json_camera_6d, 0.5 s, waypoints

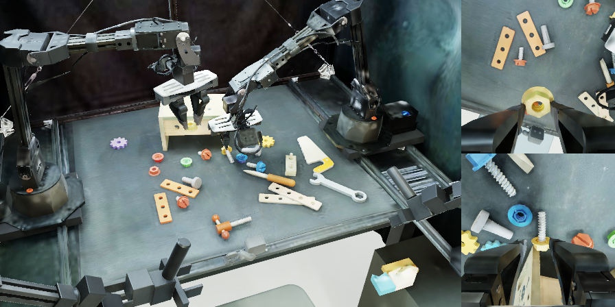R 2 -25 1310, -7 68 73, -93 23 -30, 27. L -94 -70 1056, 1 79 61, 77 -39 50, 24. Camera 831, 0 -79 -61
{"right": {"position": [0.002, -0.025, 1.310], "rotation": [0.366, 0.696, -0.618, -0.928, 0.226, -0.296], "gripper": 0.027}, "left": {"position": [-0.094, -0.070, 1.056], "rotation": [-0.635, -0.466, 0.615, 0.772, -0.393, 0.499], "gripper": 0.024}}

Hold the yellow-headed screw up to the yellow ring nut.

{"right": {"position": [-0.003, -0.009, 1.317], "rotation": [0.376, 0.698, -0.610, -0.924, 0.228, -0.308], "gripper": 0.026}, "left": {"position": [-0.094, -0.070, 1.056], "rotation": [-0.635, -0.467, 0.615, 0.773, -0.392, 0.499], "gripper": 0.019}}
